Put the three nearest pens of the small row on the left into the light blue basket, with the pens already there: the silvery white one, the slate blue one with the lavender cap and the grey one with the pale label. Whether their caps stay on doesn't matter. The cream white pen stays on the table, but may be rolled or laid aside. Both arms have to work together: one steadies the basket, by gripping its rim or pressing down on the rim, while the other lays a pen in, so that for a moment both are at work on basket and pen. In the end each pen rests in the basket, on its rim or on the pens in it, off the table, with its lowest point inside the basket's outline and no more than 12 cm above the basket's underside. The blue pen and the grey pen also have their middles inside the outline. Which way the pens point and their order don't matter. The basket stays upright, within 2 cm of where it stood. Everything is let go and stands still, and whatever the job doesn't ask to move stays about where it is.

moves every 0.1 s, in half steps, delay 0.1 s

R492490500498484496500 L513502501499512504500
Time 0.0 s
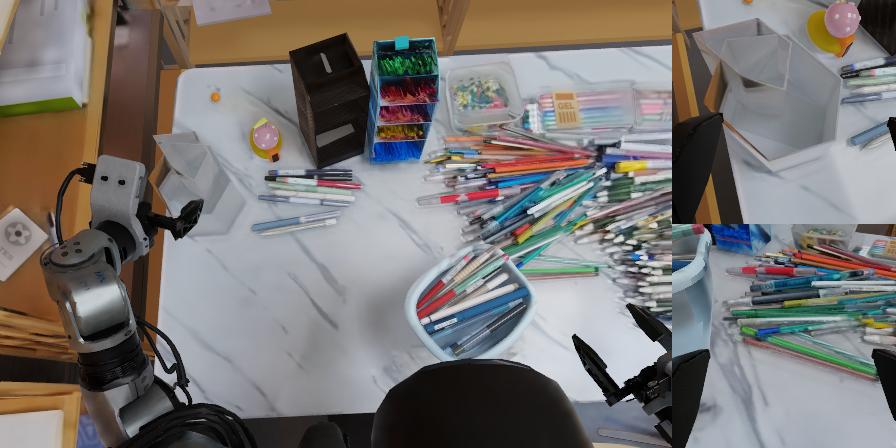C570 R585659276455526585589503546082e570647207 L445647315526563574596492473082e448631245

R484480499498470490500 L527506503497522509500
R479474499497458489500 L536506506495530511500
R477472498498456490500e565468498 L538506506495532511500
R477472498497456492500e569462499 L537506505493532513495
R474472498497456492500 L538508503493534513495
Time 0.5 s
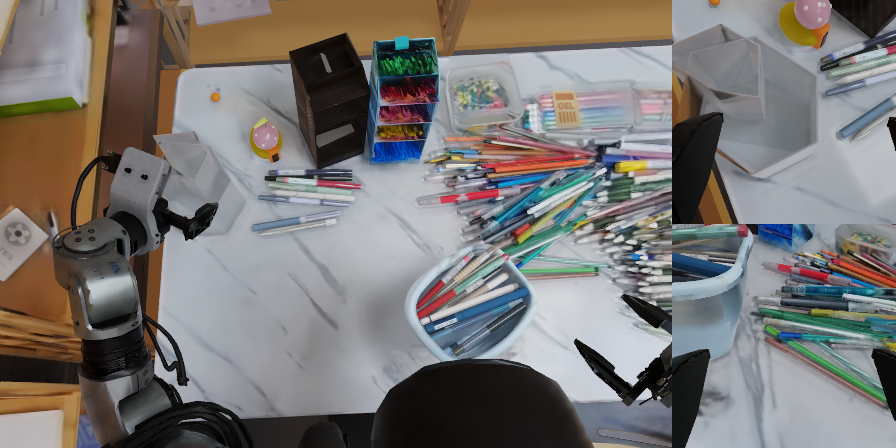C570 R581654275436534569572496569082e579643209 L452648316535567565589497455080e448629246

R475472501498458493494 L537508505495532514495
R477472498498458490494 L534510505495532514500
R479474496498458490495e556452520 L533510503495532514500
R477476498498456490500 L531510505495532514500
R476478499498458493500 L531512505493530516500
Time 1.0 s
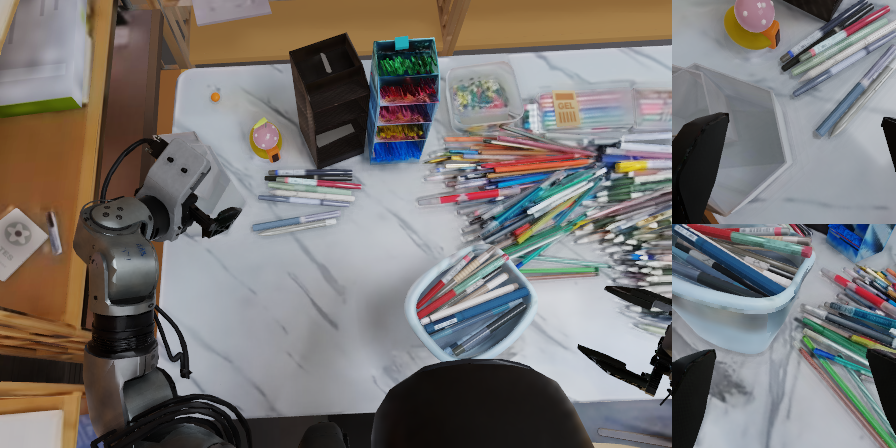C570 R576649275420543543545493589075e591635213 L462650316544573552575502434076e448626249

R476478499498458493500 L530512506495530517500
R474480498498458490500 L531516505495532514494
R473480499498458490500 L533516503495532514494
R472484501500458492494 L531516505495532514495
R472484501500458492494 L533516506495532514500
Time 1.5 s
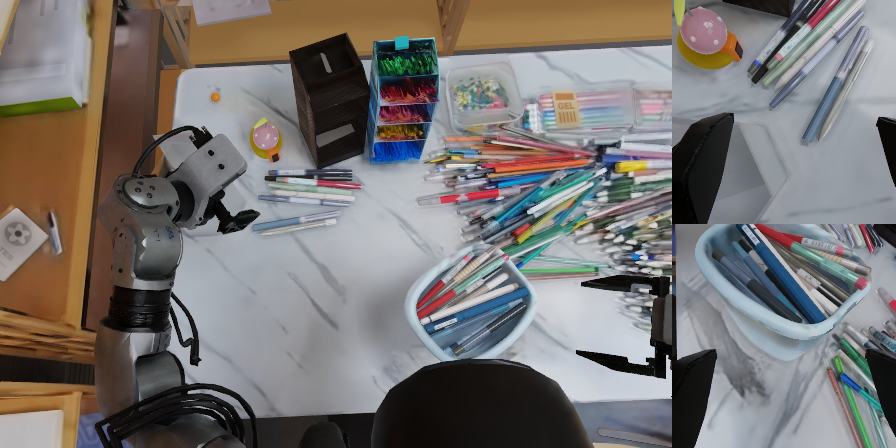C570 R570646274415551514512493599073e600623221 L470652317548579538557505418070e451624254

R470488502497458492495 L531518505495532514500
R470488502497460492500 L531518505495532514500
R470492502497460492500 L531516505496532516500e516482526
R470494499497460492500 L533516506496532516500e519480526
R483498500497476494500 L521512501496520510500
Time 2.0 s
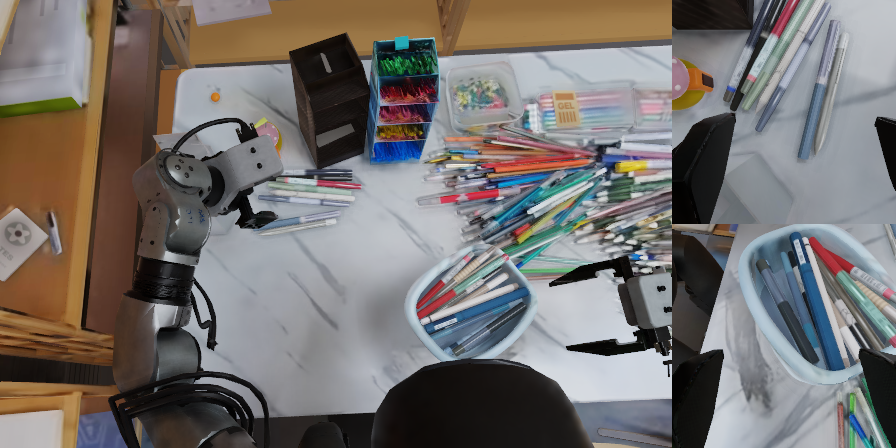C570 R562644274420558484477494597068e603612233 L477656318547585523534507406069e455622260

R486500498494480495500 L520512502496518507494
R486498500497480494500e493470537 L521508504497518506494
R485494505500476492500 L523506505499520507500
R494500500496488496500 L510504504499512507500
R496502502496492496495 L509500505500510506500
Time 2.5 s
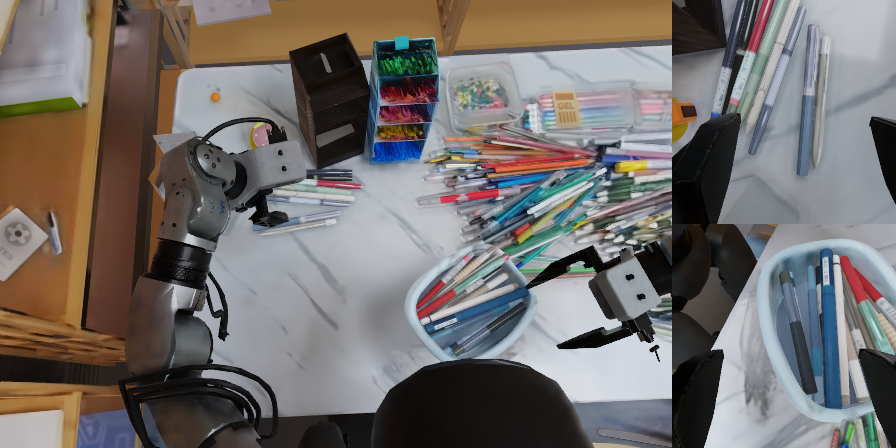C570 R558644273428562469459498591068e601606242 L482659318545588515522505403064e458620263

R496498504498490496495 L510500507500510506500e509482511
R490494507501486496500 L513502507500514506500e512480514
R493496504498486496500 L516502504499514504500
R494498503497488494500 L516506504499512504500
R500500503497496497500 L513500504500508503500
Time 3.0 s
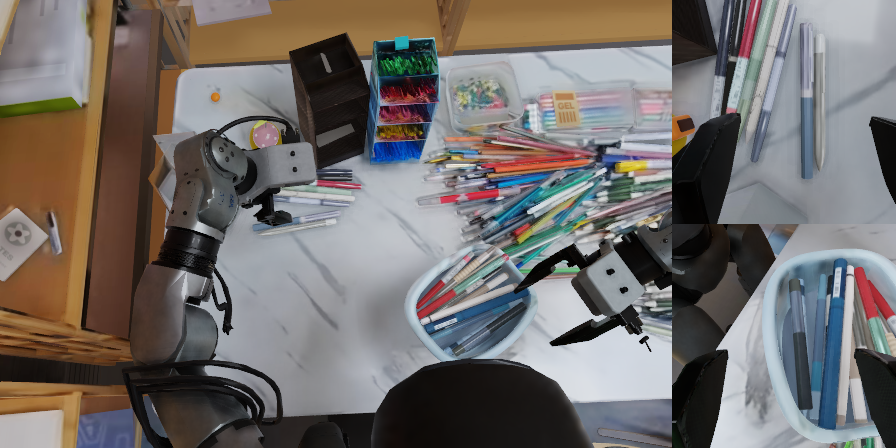C570 R555643274435564460447499585063e599603247 L484661318542590510513505401064e460619265

R504502501 L506496505
R502498507 L503492506
R500492511 L503492506
R502490513506504500500 L503492506
R500490514506502500500 L503492506
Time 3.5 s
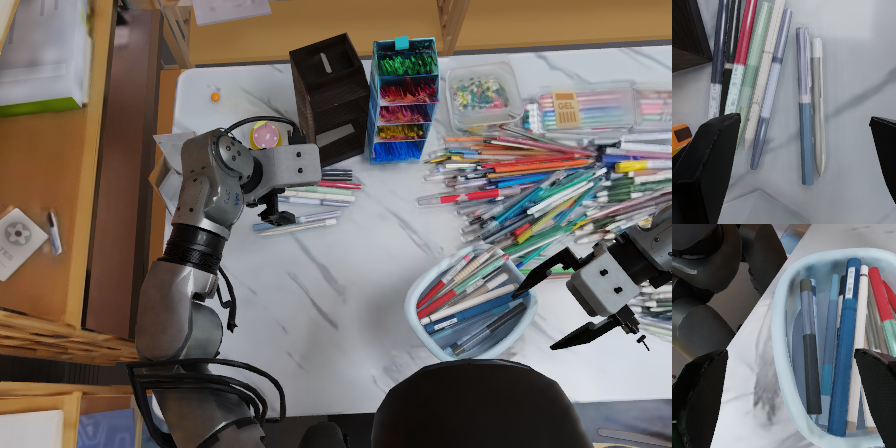C570 R556644272436563457447503585063e599602249 L485661318542590509511504401064e461618266

R500492511 L502494504
R499494507 L500496503
R500498503
hold
hold
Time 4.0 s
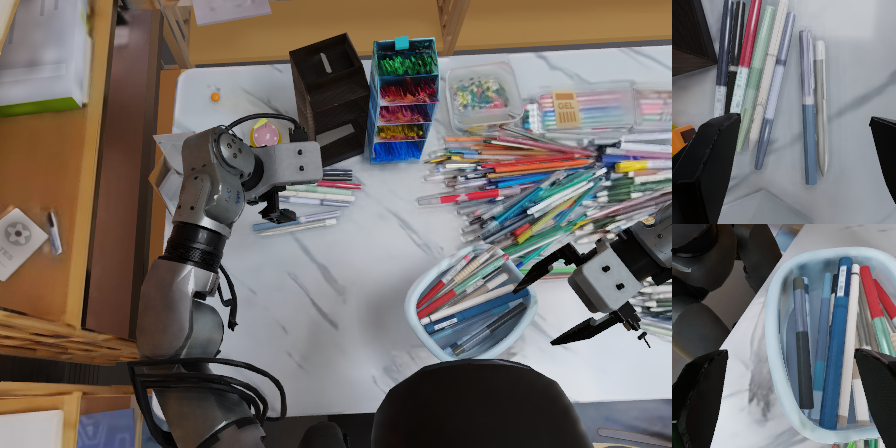C570 R556643274435564459448501585063e599601249 L485660319542590509511505401064e461618266

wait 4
R485518483507496507461 L496518493497498509487
R469538468514494511461 L493536487496494518487
R462552453517488511475 L490550482495492526482
R463550454519488509494 L488548481497492527488
R474538464513490507500 L490538485498494520493
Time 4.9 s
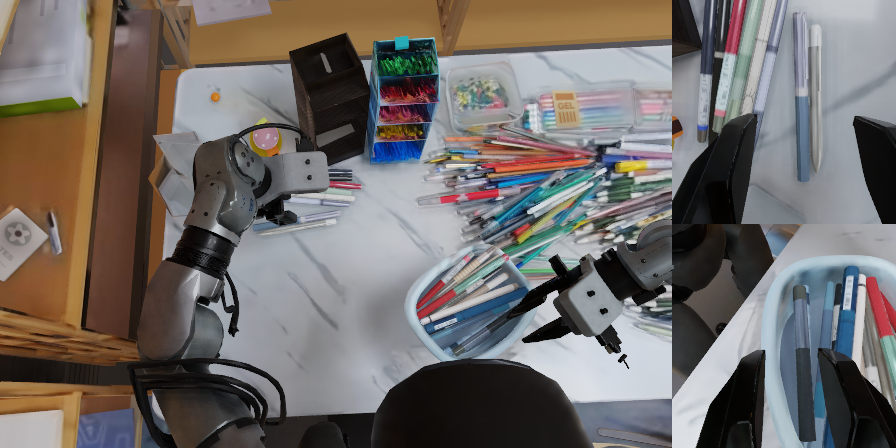C570 R551650269432564464446489583025e599602247 L484666316531595509514504401042e461620266

R482534472507492504500 L488536486498494520488
R487532479503494503500 L487536488498492520488
R490530479 L490536488498494520493
R494520483 L493526490498496514500
R497518486 L493522490497496511489e501496501
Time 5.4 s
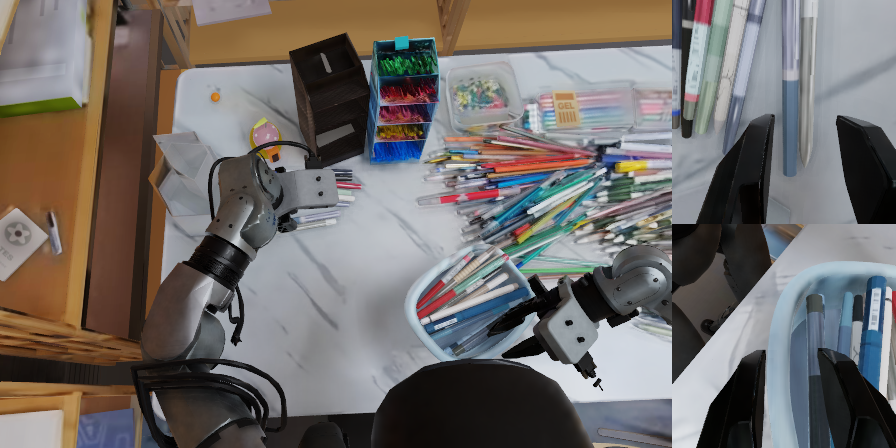C570 R548655266431564465444484581025e600605247 L483672314519598508517505402030e461622265

R497516489 L493522490497496511489e501496501
R498518487 L495522487496496510493
R500518489 L495522490497496509500
R500518489 L498520490497498509500
R498518490 L495522490497498509500
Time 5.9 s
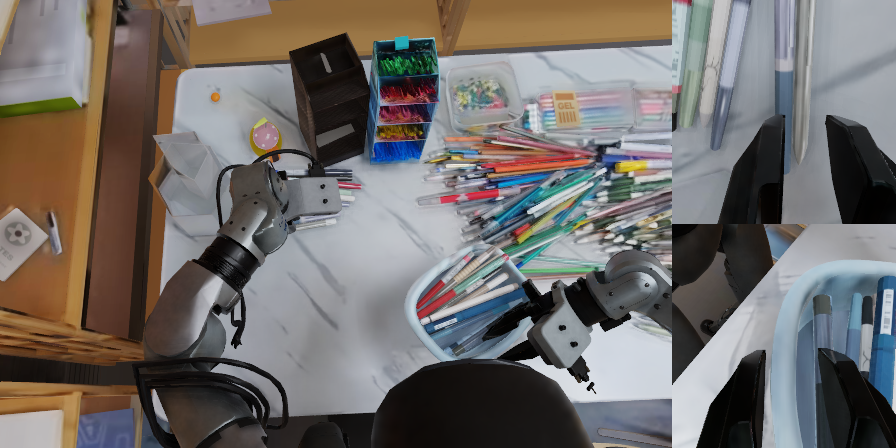C570 R547657266431563465443484581025e600606247 L482676313512599508518506402019e462622266

R498514490 L494518492496498507500
R501512490499500499483 L494512495
R503508491499500499483 L494508497
R501506493499500499491 L494504497
R501506493499498499495 L494504497
